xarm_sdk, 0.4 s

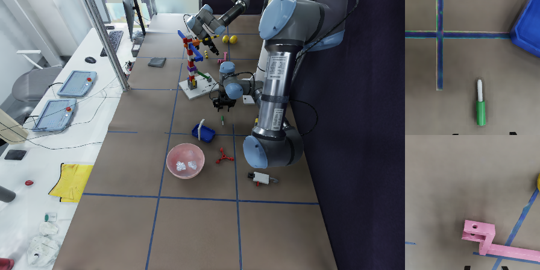R 310 -349 88, -64 1 -77, 11 -99 -10, 37. L 275 262 85, 0 0 -100, 100 4 0, 57. Camera 360 1117 1016, 3 -58 -82, -100 -4 -2
right.set_servo_cartesian([309.7, -349.4, 88.2, -172.4, 38.8, 10.9])
right.set_gripper_position(360)
left.set_servo_cartesian([275.4, 261.9, 85.1, -179.9, -0.1, 92.5])
left.set_gripper_position(552)

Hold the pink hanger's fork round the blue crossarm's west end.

right.set_servo_cartesian([310.8, -354.3, 82.9, -174.0, 41.5, 5.8])
right.set_gripper_position(362)
left.set_servo_cartesian([275.5, 262.1, 85.0, -179.9, -0.1, 92.5])
left.set_gripper_position(555)
